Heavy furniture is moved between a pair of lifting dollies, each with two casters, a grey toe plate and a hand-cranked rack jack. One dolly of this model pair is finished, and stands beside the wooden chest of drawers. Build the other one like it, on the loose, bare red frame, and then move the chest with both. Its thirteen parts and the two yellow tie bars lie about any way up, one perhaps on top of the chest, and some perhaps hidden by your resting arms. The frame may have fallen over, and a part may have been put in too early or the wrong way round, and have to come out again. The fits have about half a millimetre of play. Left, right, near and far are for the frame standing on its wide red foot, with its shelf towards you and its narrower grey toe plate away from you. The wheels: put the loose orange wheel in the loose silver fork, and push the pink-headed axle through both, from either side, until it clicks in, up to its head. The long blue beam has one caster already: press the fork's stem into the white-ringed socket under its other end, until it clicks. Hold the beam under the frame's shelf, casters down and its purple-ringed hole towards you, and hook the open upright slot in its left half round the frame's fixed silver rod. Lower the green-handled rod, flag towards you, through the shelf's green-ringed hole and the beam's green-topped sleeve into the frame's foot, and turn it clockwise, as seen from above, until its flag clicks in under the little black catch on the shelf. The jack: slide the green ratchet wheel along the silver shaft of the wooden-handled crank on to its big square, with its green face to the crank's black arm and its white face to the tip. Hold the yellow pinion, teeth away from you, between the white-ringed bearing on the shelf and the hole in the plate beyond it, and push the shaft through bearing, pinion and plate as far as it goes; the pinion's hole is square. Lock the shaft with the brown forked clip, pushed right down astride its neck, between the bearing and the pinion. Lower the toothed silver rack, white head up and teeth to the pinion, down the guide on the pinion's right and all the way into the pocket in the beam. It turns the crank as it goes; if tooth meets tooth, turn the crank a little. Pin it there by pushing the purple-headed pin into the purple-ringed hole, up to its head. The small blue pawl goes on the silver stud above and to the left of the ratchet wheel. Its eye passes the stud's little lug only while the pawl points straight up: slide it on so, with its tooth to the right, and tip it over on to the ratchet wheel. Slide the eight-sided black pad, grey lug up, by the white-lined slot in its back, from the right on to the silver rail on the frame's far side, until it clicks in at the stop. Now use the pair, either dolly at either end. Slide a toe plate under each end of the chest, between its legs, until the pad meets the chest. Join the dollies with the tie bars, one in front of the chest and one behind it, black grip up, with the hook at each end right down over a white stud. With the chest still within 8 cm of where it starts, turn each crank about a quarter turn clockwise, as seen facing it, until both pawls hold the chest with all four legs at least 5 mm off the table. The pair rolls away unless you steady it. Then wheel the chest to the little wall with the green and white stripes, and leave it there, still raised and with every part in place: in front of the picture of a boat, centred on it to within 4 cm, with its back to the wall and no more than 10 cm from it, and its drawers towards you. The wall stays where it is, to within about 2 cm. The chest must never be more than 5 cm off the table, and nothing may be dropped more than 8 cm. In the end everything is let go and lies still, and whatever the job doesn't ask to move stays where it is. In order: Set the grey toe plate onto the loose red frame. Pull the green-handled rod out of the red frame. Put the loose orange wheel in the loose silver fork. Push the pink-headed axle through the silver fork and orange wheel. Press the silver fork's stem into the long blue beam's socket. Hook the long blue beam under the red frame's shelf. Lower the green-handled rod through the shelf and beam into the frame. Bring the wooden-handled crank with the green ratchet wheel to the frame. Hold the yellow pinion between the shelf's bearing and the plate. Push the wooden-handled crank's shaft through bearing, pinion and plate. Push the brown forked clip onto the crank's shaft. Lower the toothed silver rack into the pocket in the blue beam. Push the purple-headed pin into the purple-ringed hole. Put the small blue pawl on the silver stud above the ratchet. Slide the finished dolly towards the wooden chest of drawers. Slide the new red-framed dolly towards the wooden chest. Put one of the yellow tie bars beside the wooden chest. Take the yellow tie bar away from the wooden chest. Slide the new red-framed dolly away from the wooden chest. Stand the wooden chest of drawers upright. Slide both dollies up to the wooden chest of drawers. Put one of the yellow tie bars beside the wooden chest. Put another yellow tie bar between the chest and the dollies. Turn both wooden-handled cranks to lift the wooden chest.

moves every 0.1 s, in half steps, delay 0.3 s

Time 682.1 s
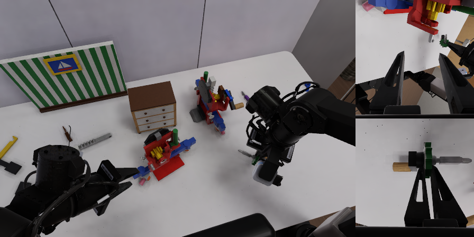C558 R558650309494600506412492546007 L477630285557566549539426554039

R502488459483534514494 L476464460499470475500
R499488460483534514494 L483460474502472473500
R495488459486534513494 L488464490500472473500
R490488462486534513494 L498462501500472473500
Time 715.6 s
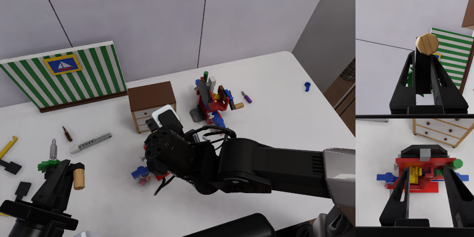C558 R494625309459565563584500555038 L461592283523499597516599498016

L543542509489496538490
L546544507489496538490
L550550508489494538490
L552552509487494538490
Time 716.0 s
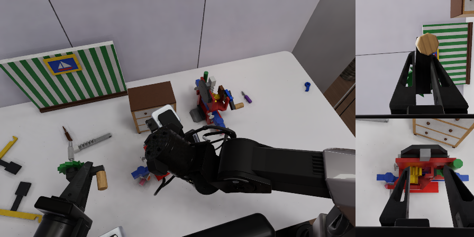C558 R494625309459565563584500555038 L467599284518511598490599491016

L556560508484496539490
L557560506484494539490
L558564507487494538490
L561566506485494535490
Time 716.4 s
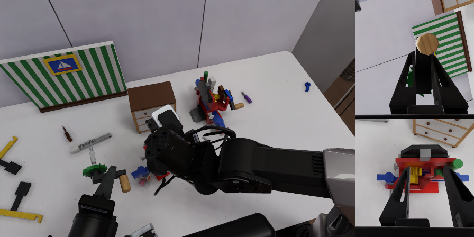C558 R494625309459565563584500555038 L475608285508522597467593482016

L547552503488496526490
L547550503491496524490
L549556504491492524490
L545548503492494521490
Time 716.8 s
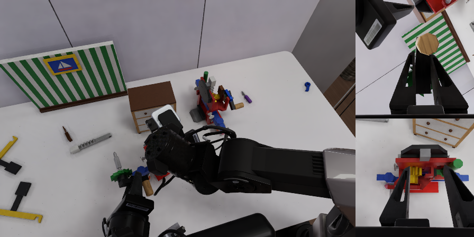C558 R494625309459565563584500555038 L484620286498532595448581472016

L549556504490496520490
L549560502490494520490
L537540503494496513490
L541548502494498515490
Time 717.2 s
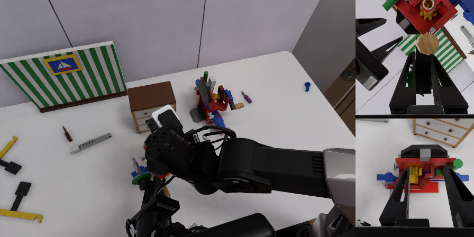C558 R494625309459565563584500555038 L491628287489536593441572465016

L543550502494496513490
L537538501495496509490
L534542499495498511490
L533538501495498509490
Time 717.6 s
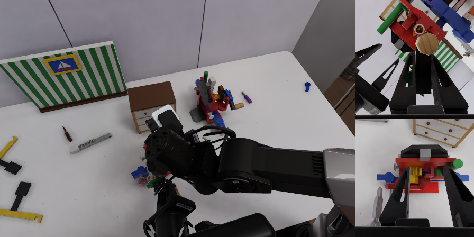C558 R494625309459565563584500555038 L498635287483539591437567460016

L533534501496498505490
L527532500498498506490
L517520499
L511514505499498504490
